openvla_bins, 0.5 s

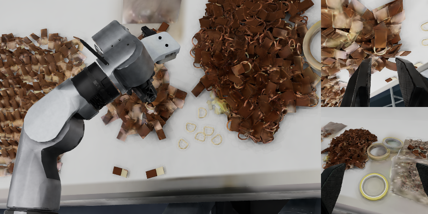R 281 81 433, -14 -84 53, 89 -34 -30, 82. L -22 -28 722, 25 38 89, 58 68 -45, 27. Camera 707, -42 -17 -89

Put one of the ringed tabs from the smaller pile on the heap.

128 128 128 128 128 128 255 138 133 153 129 125 125 87
